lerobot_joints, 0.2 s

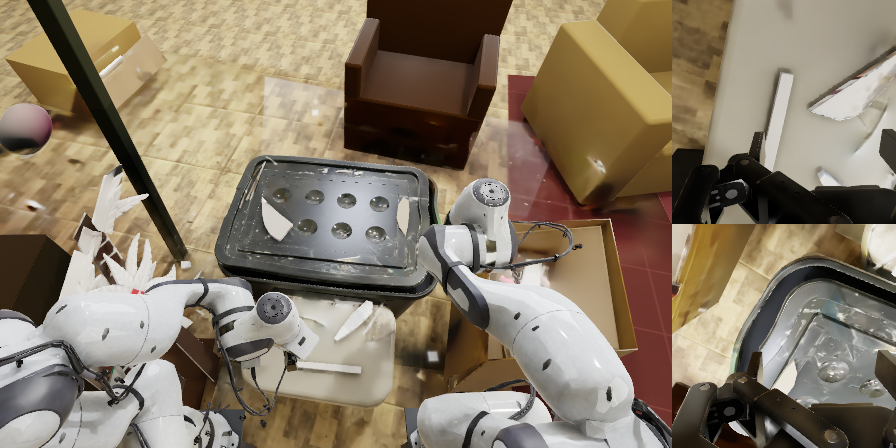R joints 2 -30 -3 -151 -2 133 -18, 428 -331 284, 22 0 -98, -28 96 -6, 88. L joints -72 -24 31 -171 30 149 11, 223 89 103, 8 0 -100, 99 15 8, 88. Camera -95 -40 1177, 56 0 -83, -1 -100 -1
{"right_j1.pos": 2.0, "right_j2.pos": -30.4, "right_j3.pos": -2.7, "right_j4.pos": -150.7, "right_j5.pos": -2.2, "right_j6.pos": 133.2, "right_j7.pos": -18.1, "right_grip.pos": 100, "left_j1.pos": -72.5, "left_j2.pos": -23.8, "left_j3.pos": 30.9, "left_j4.pos": -170.5, "left_j5.pos": 29.5, "left_j6.pos": 149.4, "left_j7.pos": 10.6, "left_grip.pos": 100}

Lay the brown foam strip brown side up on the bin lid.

{"right_j1.pos": 3.7, "right_j2.pos": -21.6, "right_j3.pos": -2.7, "right_j4.pos": -145.7, "right_j5.pos": -1.9, "right_j6.pos": 132.6, "right_j7.pos": -21.2, "right_grip.pos": 100, "left_j1.pos": -80.1, "left_j2.pos": -15.3, "left_j3.pos": 34.4, "left_j4.pos": -167.8, "left_j5.pos": 23.5, "left_j6.pos": 154.4, "left_j7.pos": 18.1, "left_grip.pos": 100}
